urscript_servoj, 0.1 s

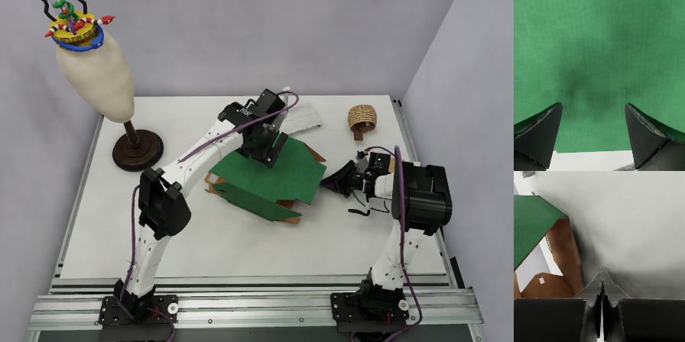R joints -10 114 46 16 -45 43, 387 -229 11, 56 62 -55, -29 -47 -83, 0. L joints -41 128 130 -66 -5 -10, 384 -17 158, 39 -21 -90, -50 -87 -1, 69. Camera -154 3 952, 53 -1 -85, -1 -100 1
servoj([-0.1771, 1.9822, 0.8088, 0.2711, -0.7788, 0.7523]) # right
rq_move(255) # right
servoj([-0.7228, 2.2376, 2.2722, -1.1567, -0.0826, -0.1730]) # left
rq_move(72) # left

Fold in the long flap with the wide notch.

servoj([-0.1836, 1.9796, 0.8170, 0.3160, -0.7662, 0.7410]) # right
servoj([-0.7242, 2.2249, 2.2402, -1.2000, -0.0653, -0.1815]) # left
rq_move(71) # left
